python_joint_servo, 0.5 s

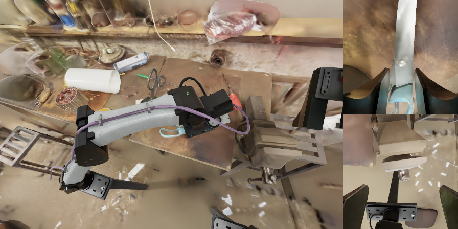R joints -11 85 109 -86 -6 -11, 277 -352 301, 48 2 -88, 2 -100 -1, 87. L joints -56 138 130 -70 -13 6, 304 -68 76, 29 -4 -95, -84 -49 -24, 30. Camera 89 -127 590, 44 25 -86, 28 -95 -14
right.servo_j([-0.200, 1.487, 1.905, -1.503, -0.110, -0.185])
right.gripper.move(0.087)
left.servo_j([-0.979, 2.409, 2.276, -1.228, -0.221, 0.109])
left.gripper.move(0.030)

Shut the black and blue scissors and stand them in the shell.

left.servo_j([-0.963, 2.146, 2.090, -1.266, -0.388, 0.398])
left.gripper.move(0.000)
